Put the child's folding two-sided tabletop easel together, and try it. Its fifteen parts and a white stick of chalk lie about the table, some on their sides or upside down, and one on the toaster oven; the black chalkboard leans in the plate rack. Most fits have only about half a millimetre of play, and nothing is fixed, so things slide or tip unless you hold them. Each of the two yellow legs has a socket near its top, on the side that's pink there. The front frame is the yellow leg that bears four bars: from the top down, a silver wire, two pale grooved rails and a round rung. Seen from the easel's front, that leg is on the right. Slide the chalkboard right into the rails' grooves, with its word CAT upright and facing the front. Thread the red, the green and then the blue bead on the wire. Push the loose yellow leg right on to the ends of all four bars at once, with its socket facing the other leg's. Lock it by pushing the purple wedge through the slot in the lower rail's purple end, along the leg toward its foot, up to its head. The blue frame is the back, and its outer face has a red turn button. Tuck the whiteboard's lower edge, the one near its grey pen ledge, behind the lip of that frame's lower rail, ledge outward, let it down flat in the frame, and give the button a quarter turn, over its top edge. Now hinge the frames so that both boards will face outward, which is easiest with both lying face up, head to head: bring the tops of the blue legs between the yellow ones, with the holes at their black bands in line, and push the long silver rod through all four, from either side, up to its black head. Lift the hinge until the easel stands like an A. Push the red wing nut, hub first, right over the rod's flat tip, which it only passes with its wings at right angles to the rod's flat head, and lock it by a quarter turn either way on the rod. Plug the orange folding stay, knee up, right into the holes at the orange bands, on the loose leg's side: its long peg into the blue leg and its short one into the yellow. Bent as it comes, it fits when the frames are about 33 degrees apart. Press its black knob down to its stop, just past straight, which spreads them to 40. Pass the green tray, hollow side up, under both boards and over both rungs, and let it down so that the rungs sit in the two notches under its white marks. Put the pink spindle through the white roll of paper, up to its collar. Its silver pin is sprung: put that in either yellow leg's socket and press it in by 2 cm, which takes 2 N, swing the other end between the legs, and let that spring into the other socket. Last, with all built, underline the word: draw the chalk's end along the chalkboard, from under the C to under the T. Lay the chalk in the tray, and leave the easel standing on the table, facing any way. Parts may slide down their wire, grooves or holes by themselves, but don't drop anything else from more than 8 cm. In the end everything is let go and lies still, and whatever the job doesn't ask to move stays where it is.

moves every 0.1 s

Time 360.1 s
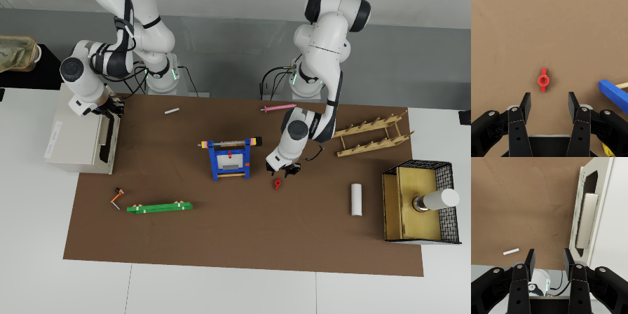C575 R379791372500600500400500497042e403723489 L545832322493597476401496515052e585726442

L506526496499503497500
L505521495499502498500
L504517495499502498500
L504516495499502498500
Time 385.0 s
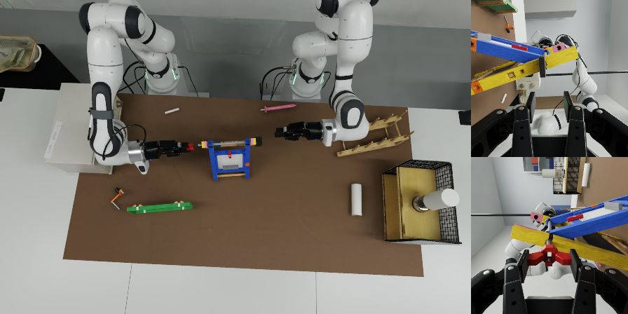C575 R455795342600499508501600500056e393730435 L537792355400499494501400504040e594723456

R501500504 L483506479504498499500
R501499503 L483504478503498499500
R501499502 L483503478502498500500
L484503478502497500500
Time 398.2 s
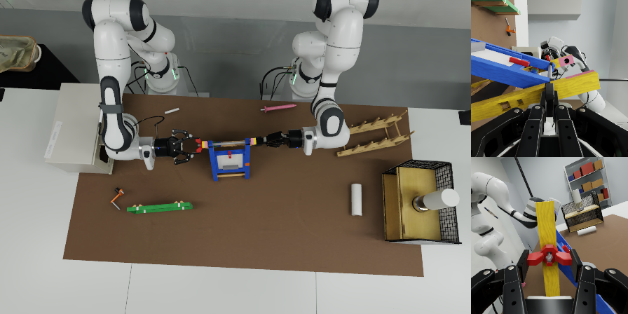C575 R465794343600499506506533406056e396727439 L519795347400500493500400500010e591724449

R500501502471499498490 L498501500
R500501502471499498490 L499501500
R500501502471499498490
R500501502479499499490
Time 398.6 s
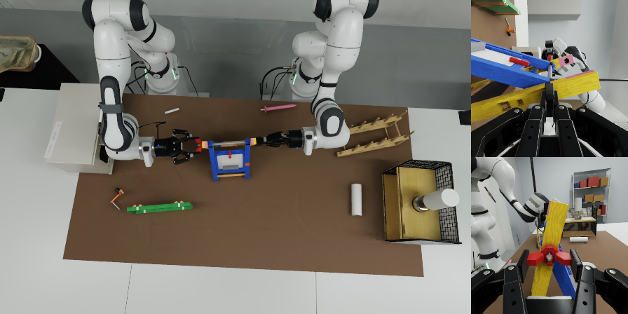C575 R465794343600499506506508401056e396727439 L519795347400500493500400500010e591724449

R500501503488499499490
R500501503494499499490
R499501503496499499490
R499501503
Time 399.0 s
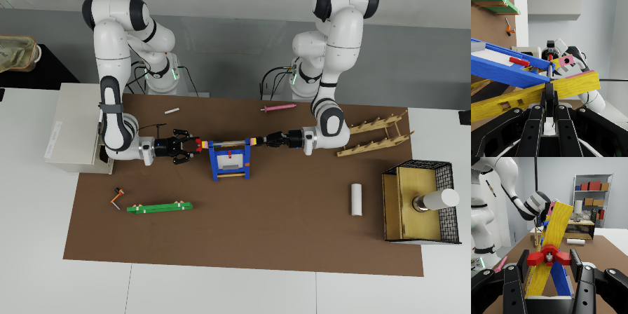C575 R465794343600499506506499400056e396727439 L519795347400500493500400500010e591724449

R499501503
R499501503
R499501503
R499501503
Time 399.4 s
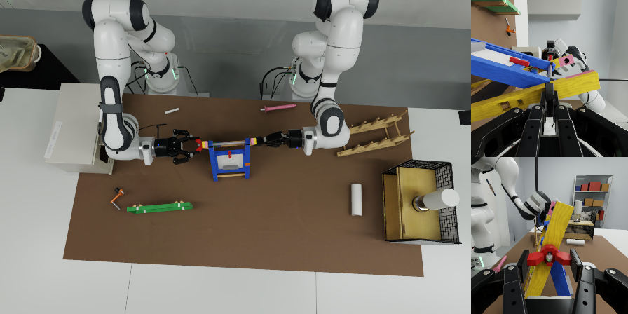C575 R465794343600499506506498400056e396727439 L519795347400500493500400500010e591724449

R499501503
R499501503
R499501502
R499501502
R499501502500499499514
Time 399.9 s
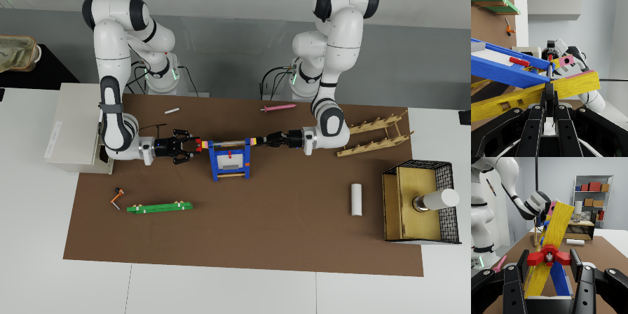C575 R465794343600499506506498400056e396727439 L519795347400500493500400500010e591724449

R499501502500499499512
R499501502500499499512
R498501501500499500507
R493499497
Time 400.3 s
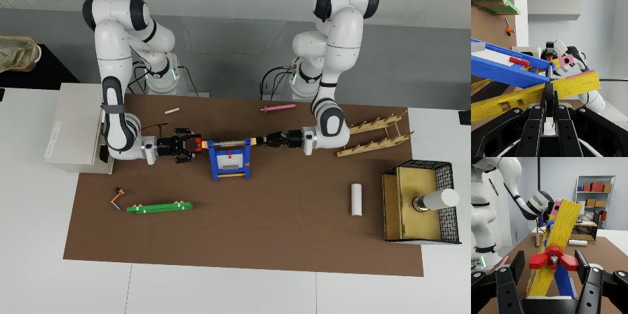C575 R467795345600499508508498400068e397727439 L519795347400500493500400500010e591724449

R491498495
R492498496
R494498497
R496498498
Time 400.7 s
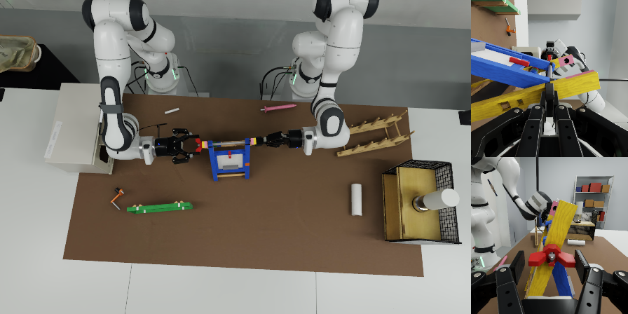C575 R465794344600498507507498400068e396727439 L519795347400500493500400500010e591724449

R499499499
hold
hold
hold
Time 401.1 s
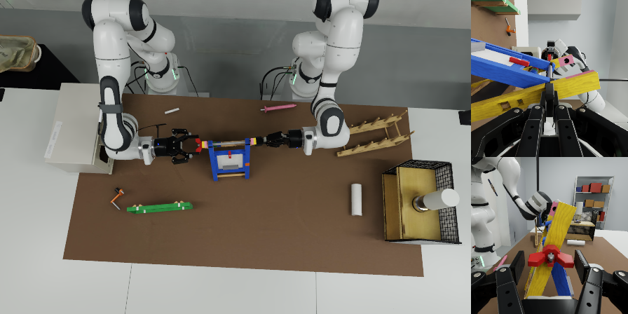C575 R464794344600499507507497400068e396727439 L519795347400500493500400500010e591724449

hold
hold
hold
L499501500500500500516
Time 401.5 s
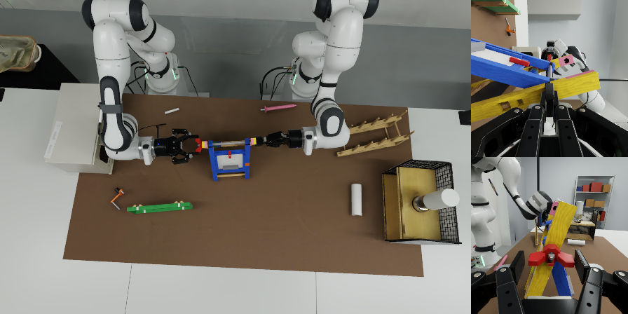C575 R464794344600499507507497400068e396727439 L519795347400500493500400500010e591724449

L499501500500500500516
L499501500500500500516
L499498500499500501507
L500493497
